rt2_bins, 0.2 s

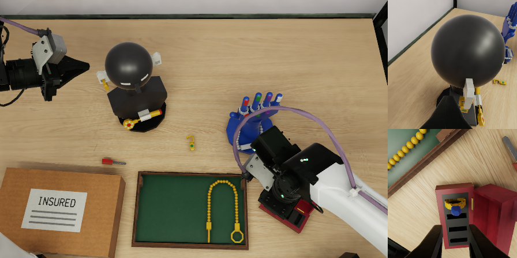R 183 -194 81, 3 -2 -100, 77 -63 4, 24. L 429 223 234, 37 -85 -38, -92 -40 0, 0. Camera 6 -1 871, 40 -1 -92, -1 -100 1

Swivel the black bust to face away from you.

0 128 128 128 128 128 128 189 128 128 128 128 128 128 255
